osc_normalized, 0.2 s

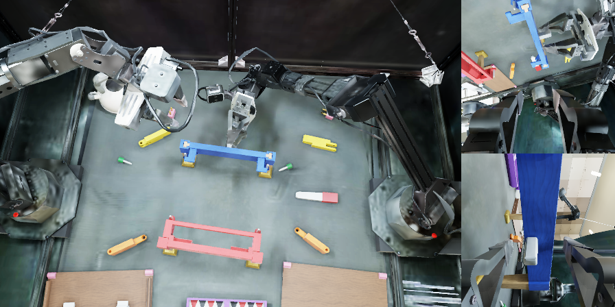R 136 -9 109, -94 35 0, 0 0 100, 57. L 126 93 299, -9 -61 -79, 94 -32 14, 35. Camera -184 -12 924, 35 0 -94, 4 -100 1

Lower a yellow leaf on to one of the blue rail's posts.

[0.148, -0.059, 0.009, -0.003, -0.014, 0.015, -0.82, 0.048, 0.022, -0.109, 0.059, 0.036, 0.100, -0.11]
